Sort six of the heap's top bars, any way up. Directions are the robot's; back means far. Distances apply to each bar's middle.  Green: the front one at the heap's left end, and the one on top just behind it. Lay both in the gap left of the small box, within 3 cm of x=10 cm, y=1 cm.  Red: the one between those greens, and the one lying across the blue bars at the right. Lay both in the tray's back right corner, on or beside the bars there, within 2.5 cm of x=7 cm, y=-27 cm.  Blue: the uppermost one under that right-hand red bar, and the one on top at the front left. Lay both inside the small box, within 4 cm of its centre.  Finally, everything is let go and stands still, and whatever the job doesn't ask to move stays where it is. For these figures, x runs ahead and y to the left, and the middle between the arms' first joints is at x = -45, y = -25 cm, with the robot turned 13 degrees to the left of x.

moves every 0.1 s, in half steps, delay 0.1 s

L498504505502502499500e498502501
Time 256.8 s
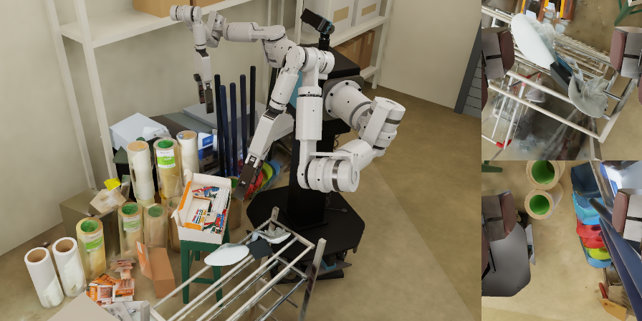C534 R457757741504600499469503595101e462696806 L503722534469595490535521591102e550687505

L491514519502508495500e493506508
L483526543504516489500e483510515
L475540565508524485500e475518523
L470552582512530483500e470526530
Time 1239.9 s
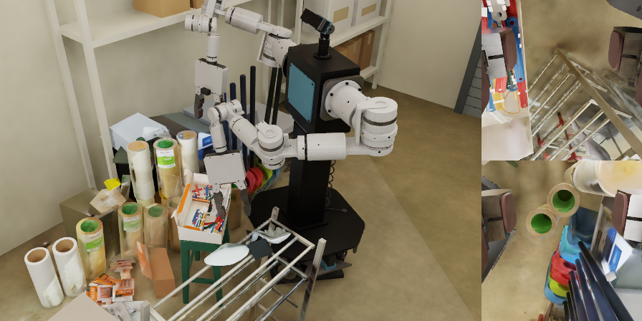C534 R461760712490599496421495561101e461665795 L493822616518596478597479490101e527724584

L496498502
hold
L496500502
L495500503
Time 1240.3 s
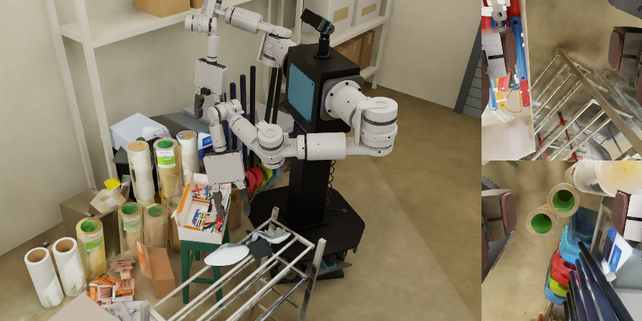C534 R461760712490599496421495561101e461665795 L492821616518596478597479490101e527724584

L495500503
L495498503
L496498502
L496500502
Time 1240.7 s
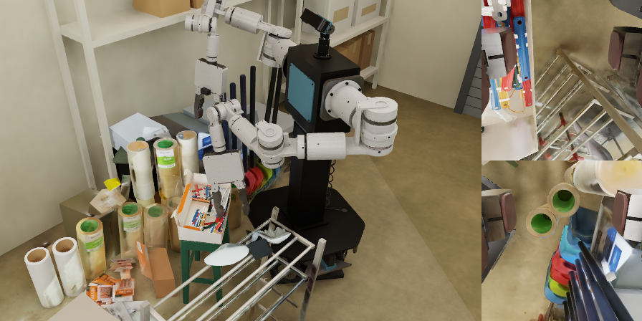C534 R461760712490599496421495561101e461665795 L491821616518596478597480490101e527723584

L495500503
L495498503
L495498503
L496500502
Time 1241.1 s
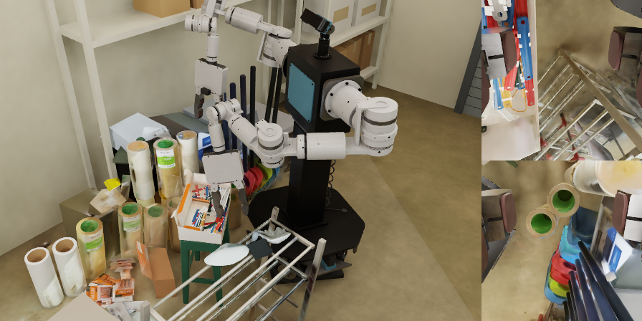C534 R461760712490599496421495561101e461665795 L490821616517596479597480490101e527723584

hold
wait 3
L498500501500502500500
L496500502
L495500503
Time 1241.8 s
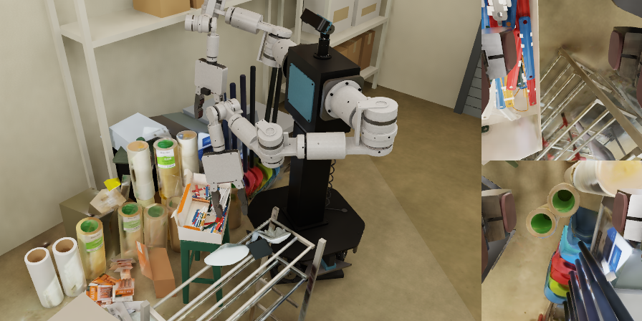C534 R461760712490599496421495561101e461665795 L490821616517596479597480489101e527723584

L495500503
L496500502
L496502502
L495502503
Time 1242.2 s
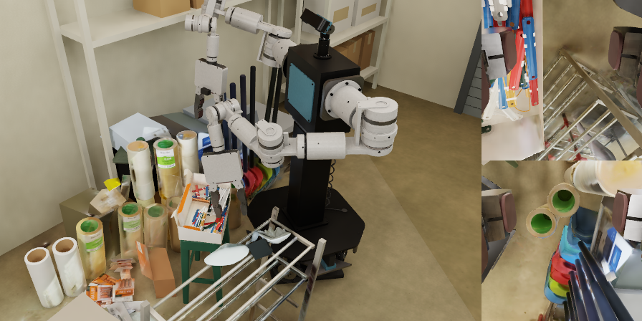C534 R461760712490599496421495561101e461665795 L489821617516596479598481489101e527723584

hold
hold
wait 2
L500500496500500500500
L499500489
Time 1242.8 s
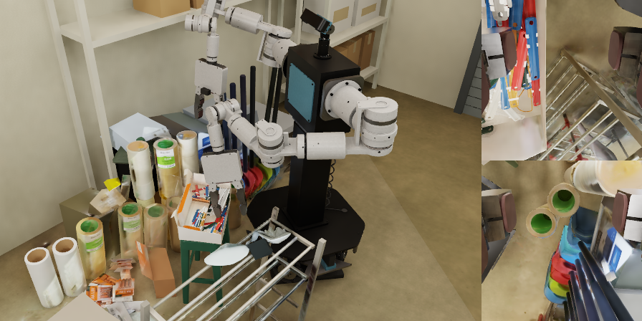C534 R461760712490599496421495561101e461665795 L488821617516597480598481489101e527723584

L499496487
L498492486e511524506
L510482507514500496500e515534489
L527480534529498491500
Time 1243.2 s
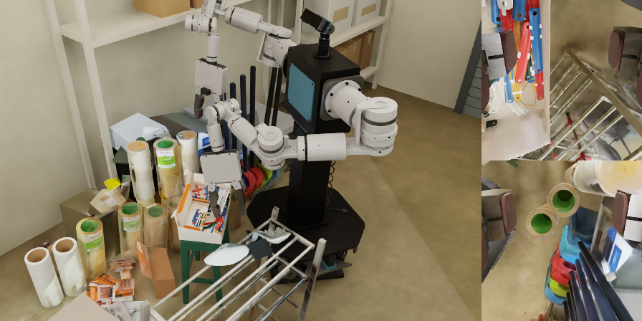C534 R461760712490599496421495561101e461665795 L488819616516597482597481487101e527725582

L515484524523498493500
L506492508512498497500
L503496505508500498500e508516494
L503496505508500498500e507516497
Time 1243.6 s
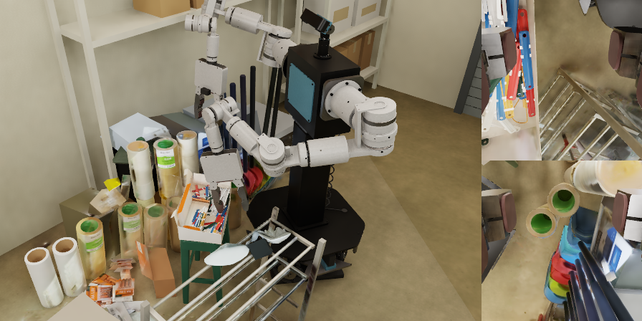C534 R461760712490599496421495561101e461665795 L491817620520598495597480486101e528728577

L505498506508498498500
L504498505
L504498503504500498500
L502496504505500497500
